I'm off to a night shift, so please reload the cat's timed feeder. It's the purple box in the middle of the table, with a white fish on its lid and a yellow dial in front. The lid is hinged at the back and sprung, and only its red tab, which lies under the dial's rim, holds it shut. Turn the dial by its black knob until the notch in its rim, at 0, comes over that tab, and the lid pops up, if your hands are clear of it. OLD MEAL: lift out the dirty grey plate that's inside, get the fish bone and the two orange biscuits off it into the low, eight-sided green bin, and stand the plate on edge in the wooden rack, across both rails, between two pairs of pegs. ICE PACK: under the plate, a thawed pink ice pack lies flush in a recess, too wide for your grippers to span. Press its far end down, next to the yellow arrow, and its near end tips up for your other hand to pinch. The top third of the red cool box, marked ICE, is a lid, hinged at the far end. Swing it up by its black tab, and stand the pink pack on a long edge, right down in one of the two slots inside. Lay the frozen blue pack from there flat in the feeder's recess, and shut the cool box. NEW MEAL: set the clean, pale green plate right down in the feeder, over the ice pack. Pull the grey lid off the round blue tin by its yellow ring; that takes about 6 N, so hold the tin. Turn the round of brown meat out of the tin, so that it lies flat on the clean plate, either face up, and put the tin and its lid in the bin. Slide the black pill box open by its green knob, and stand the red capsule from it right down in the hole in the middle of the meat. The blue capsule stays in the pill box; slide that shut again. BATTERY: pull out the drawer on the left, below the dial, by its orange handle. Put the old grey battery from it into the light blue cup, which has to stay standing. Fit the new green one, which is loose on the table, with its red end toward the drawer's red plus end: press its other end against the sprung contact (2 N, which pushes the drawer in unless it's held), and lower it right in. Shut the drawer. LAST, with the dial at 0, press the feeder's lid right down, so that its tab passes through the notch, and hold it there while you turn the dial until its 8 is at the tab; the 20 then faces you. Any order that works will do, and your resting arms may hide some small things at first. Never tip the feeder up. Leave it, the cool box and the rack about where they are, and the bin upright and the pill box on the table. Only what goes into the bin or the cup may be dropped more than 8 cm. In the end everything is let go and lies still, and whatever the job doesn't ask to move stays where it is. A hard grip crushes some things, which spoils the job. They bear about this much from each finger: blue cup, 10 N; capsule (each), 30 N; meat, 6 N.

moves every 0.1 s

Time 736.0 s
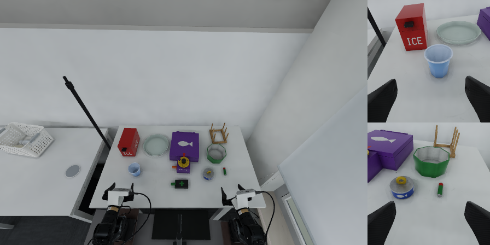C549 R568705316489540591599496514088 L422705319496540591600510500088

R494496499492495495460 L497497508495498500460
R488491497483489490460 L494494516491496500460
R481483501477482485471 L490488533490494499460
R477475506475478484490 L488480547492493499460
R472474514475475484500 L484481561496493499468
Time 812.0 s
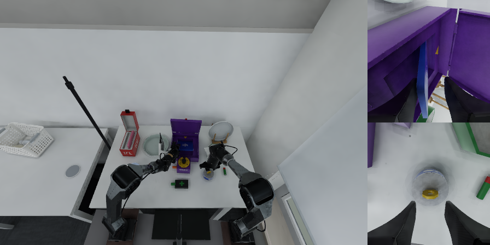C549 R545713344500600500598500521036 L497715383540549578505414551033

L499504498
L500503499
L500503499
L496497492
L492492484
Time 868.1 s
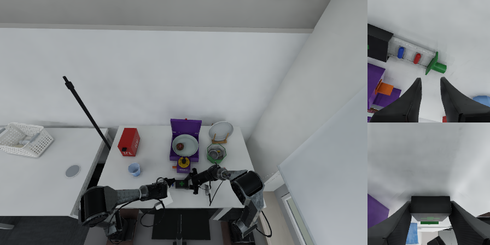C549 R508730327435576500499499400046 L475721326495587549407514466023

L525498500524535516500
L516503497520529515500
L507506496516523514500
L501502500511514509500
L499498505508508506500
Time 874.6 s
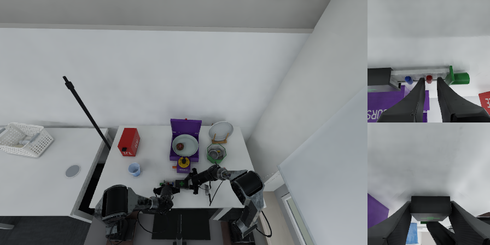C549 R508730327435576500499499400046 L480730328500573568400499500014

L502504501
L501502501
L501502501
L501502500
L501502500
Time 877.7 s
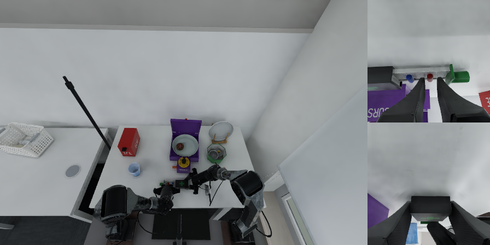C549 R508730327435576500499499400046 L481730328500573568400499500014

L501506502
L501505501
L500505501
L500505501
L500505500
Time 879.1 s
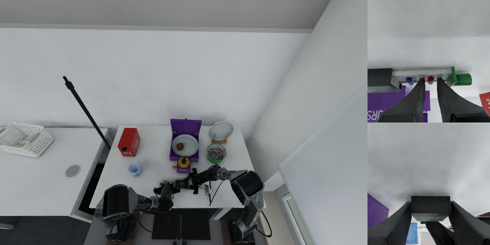C549 R508730327435576500499499400046 L481731328500573568400500500014

L499493491
L499495496
L499496501
L499496501
L499496500
L499496500
L499496501
L499496501
L499496500
L499496500
L500496501
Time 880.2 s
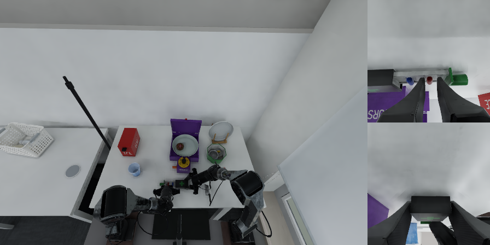C549 R508730327435576500499499400046 L480730326500574567400500500014

L500497501
L500498501
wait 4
L501502502
L502503503
L502505505
L502506507
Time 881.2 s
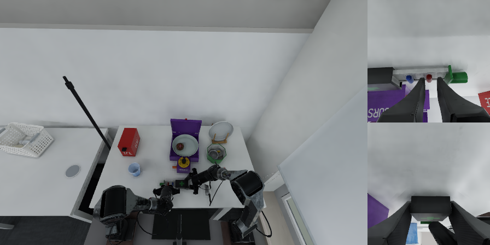C549 R508730327435576500499499400046 L480730327500573568400499501014

L502506506
L503505503
L503504502
L503503501
L503503501
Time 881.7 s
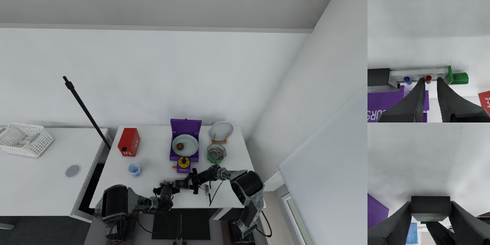C549 R508730327435576500499499400046 L480730328499573568400499500014

L503503501
L503503501
L502502501
L501502500
L501502499
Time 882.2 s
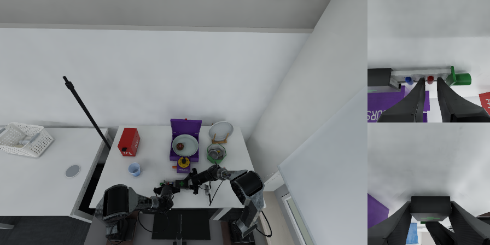C549 R508730327435576500499499400046 L481731329500573568400500500014

L501502499
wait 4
L500501499500500500495
L500501499500500500495
L499501499499500500495
L498501499
L497501499
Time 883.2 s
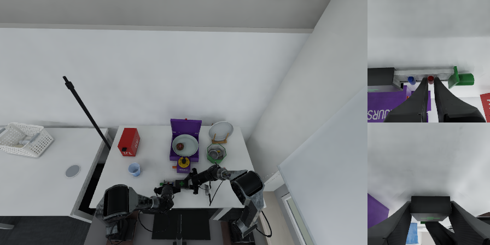C549 R508730327435576500499499400046 L481731329500573568400500500007

L498501499
L498501499
L498501499
L498501499
L498501499
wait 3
L498491501501499501500
L497480503502498501500
L496473504503498501500
L496466507505498501500
L499471508505498500500
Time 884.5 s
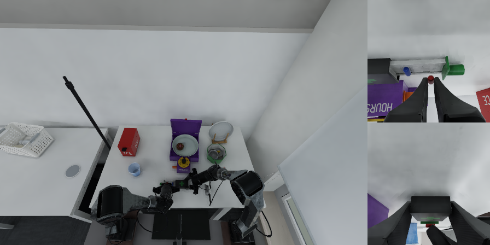C549 R508730327435576500499499400046 L479726328498574567400498499006

L500479507505499500500
L502486506504499499500
L502487506504499499500
L503487506504500499500
L503488506504500499500
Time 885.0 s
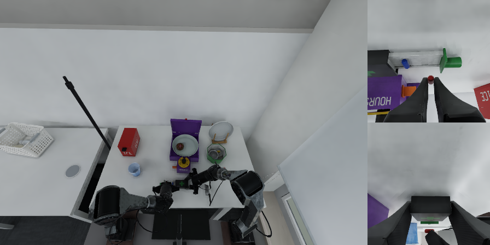C549 R508730327435576500499499400046 L479724329497573568400498497006

L503490505503500499500
L502493504
L502496502
L501498501
hold
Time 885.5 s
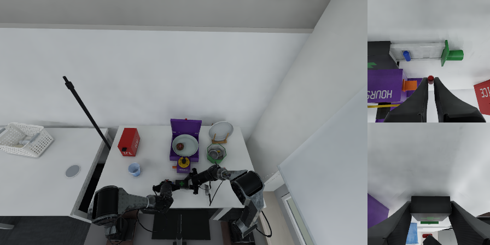C549 R508730327435576500499499400046 L480722330497572569400499497006

hold
hold
L503497507500492492500
L505494513501484485500
L508491520501476476500
L509490524501471472500
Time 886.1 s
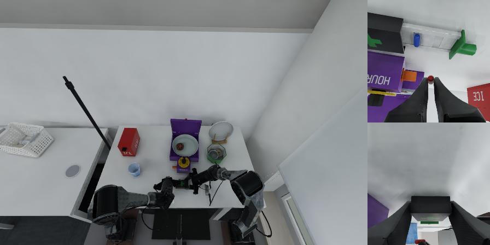C549 R508730327435576500499499400046 L481719335497571571403515481006

L509490527501470469500
L509490527500469468500
L509489528500470467500
L510488529501470467500
L511486530502471466500
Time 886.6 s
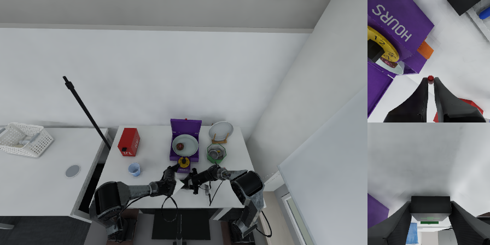C549 R508730327435576500499499400046 L483713346495569572430548448007

L512485531502472465500
L512482532502473464500
L512480533503474463500
L513479532503475462500
L515479532503475461500
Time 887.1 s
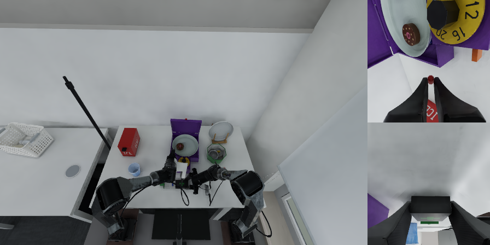C549 R508730327435576500499499400046 L485705361495567574488573433007

L518481530502477460500
L520483529502478459500
L523485527501479458500
L526486526500479457500
L527487526500480457500
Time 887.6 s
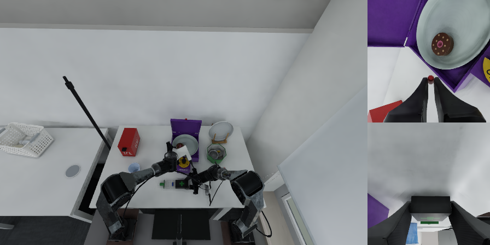C549 R508730327435576500499499400046 L488701373499566575547566442007

L527487527499481456500
L526492527498480456500
L524495527497480457500
L522502525496480458500
L521507524495480459500
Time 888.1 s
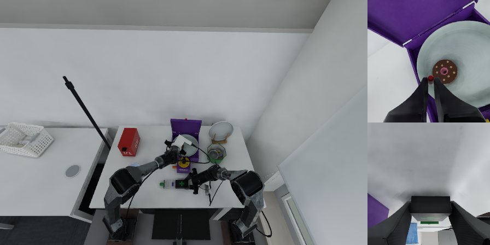C549 R508730327435576500499499400046 L492704382505568573586535462007

L520506520496484465500
L519503516497488470500
L518494510499495479500
L518487505501500485500
L517482503503503489500
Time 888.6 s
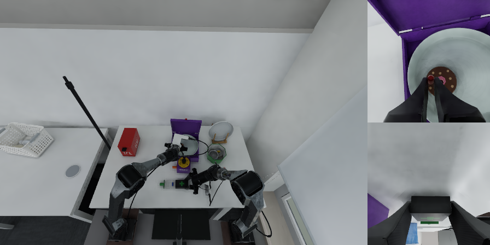C549 R508730327435576500499499400046 L493712387507571570598509481007

L516481502504504491500
L516481502503504491500
L516481502503504492500
L514482502503504493500
L509485501503503495500
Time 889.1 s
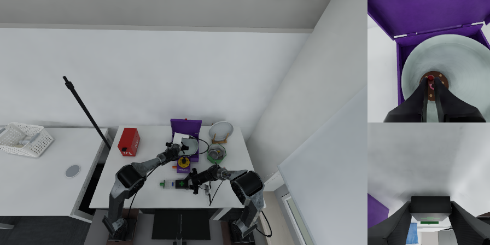C549 R508730327435576500499499400046 L496710388512569571598503480007

L505490500502502497500
L502495500
hold
hold
hold
L500507500
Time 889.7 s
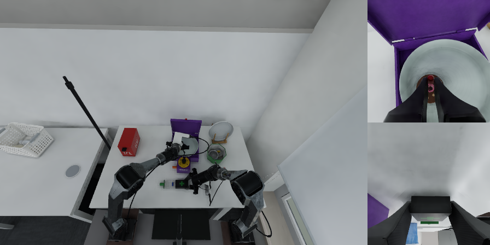C549 R508730327435576500499499400046 L497708388515568572598502479007

L499513500
L499518500
L498524499
L497527499
L497528499
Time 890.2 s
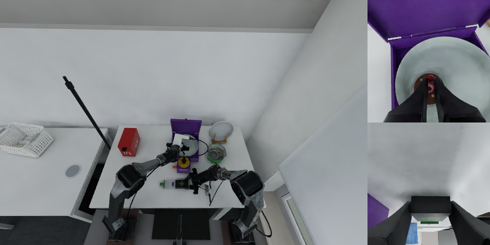C549 R508730327435576500499499400046 L497712388516567573597501477007

L496521499
L496514499
L495510500
L495509500
L494509500
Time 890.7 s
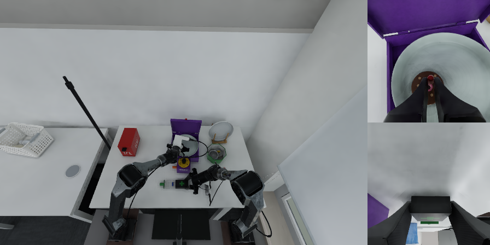C549 R508730327435576500499499400046 L498715388517567572597500477007

L494509499
L495507499
L497505499
L497503500
L498501500
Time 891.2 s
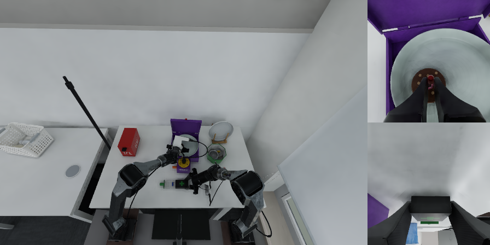C549 R508730327435576500499499400046 L497716388516568572597501477007

L498500500
hold
hold
hold
hold
L499503500501500500500
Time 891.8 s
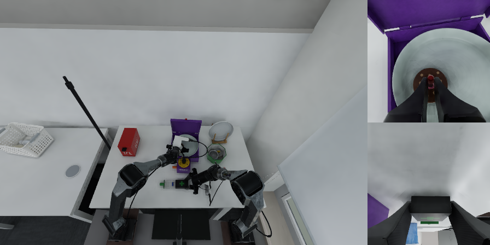C549 R508730327435576500499499400046 L497716388515568572598501478007

L499505500
L499506500
L500507500
L501505500
L502503500
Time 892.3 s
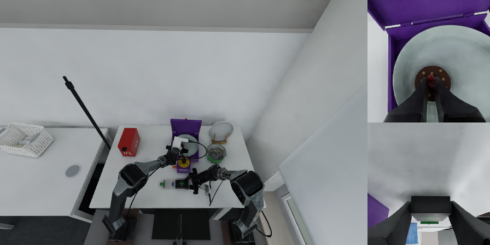C549 R508730327435576500499499400046 L496718388515567573598502478007

L502502500
L502501500
L502502500
L502502500
L502501500
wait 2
L501499499
L502497499
L501497499
L501497499
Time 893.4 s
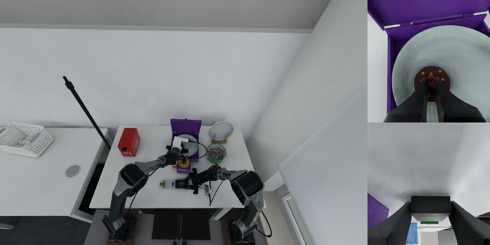C549 R508730327435576500499499400046 L496718388515567572598501478007

L501497500
L501497500
L501497500
L501497500
L501497500
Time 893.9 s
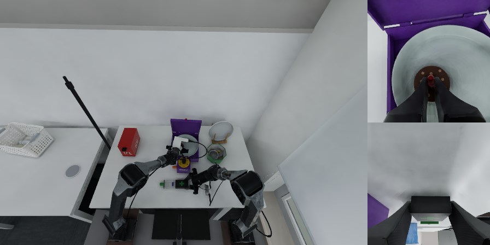C549 R508730327435576500499499400046 L496718388515568572598501478007

L500497500
L500498500
L500498500
L500498500
L500498500
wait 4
L501499499
L502499499
L501498499
hold
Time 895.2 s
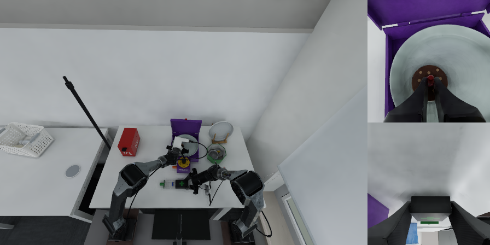C549 R508730327435576500499499400046 L497718388515568572597501478007

hold
hold
L499499501500499500508
L499500501500499500508
L500499501500499500505
L500499500
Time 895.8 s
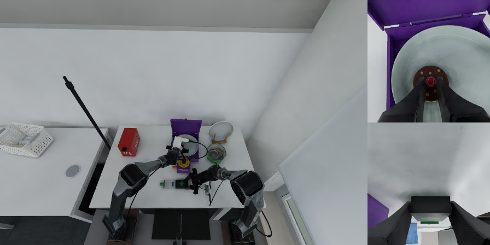C549 R508730327435576500499499400046 L497718388515567572598502479014

hold
hold
L500494496
L499488492
L496479486
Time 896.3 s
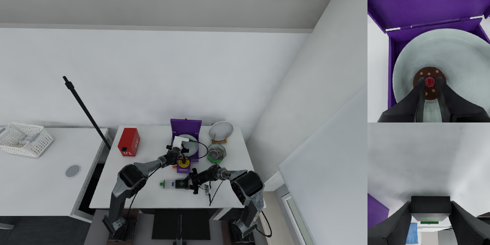C549 R508730327435576500499499400046 L497716387515567573598501479014

L493475480499500500500
L480491466492498501500
L468509453486495502500
L460524443481494503500
L458531439480493503500
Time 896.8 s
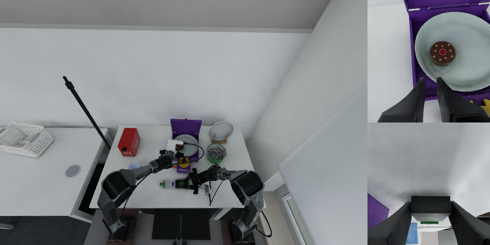C549 R508730327435576500499499400046 L487710373510574566599500485014

L460532437480494502500
L462532436480495502500
L464532435479495502500
L464533434479495502500
L468533437480496502500
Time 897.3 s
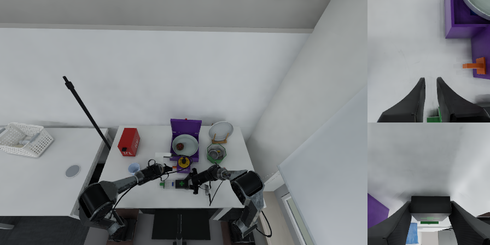C549 R508730327435576500499499400046 L468718345501590543600500497014

L471532441481497502500
L478528453484498502500
L484524462487498501500
L491520477491499501500
L495517487494499502500
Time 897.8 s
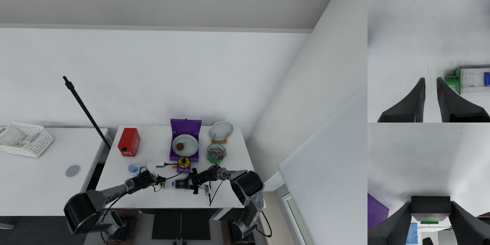C549 R508730327435576500499499400046 L461722329500595530600500500014

L498516493496500502500
L498516495496500502500
L498516495496500502500
L498515496496500502500
L499514497497500501500
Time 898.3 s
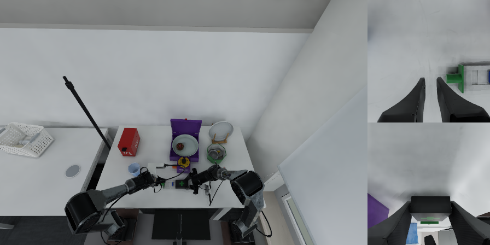C549 R508730327435576500499499400046 L460724328499596528600501500014

L500510498
L500505499
L500502500
hold
hold
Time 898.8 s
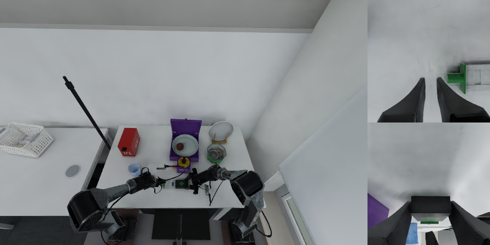C549 R508730327435576500499499400046 L460725328499596527600501500014

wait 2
L501510501500500500495
L503521502500500500495
L503523502500500500495
L502519502500500500495
L505509502501500500495
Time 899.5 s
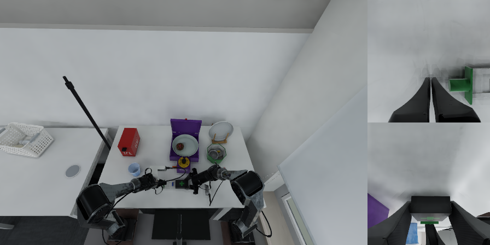C549 R508730327435576500499499400046 L461733328499597526600501500001

L508503502
L515500501
L522498501
L526497501
L526497501
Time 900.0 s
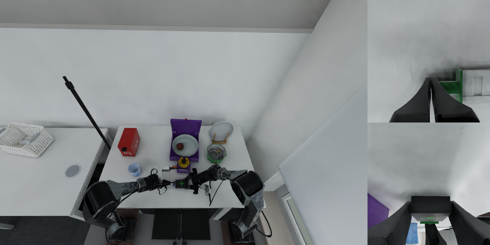C549 R508730327435576500499499400046 L467734328498597526600502500000

L527497501
L529497500
L529497500
L529496500
L528496500
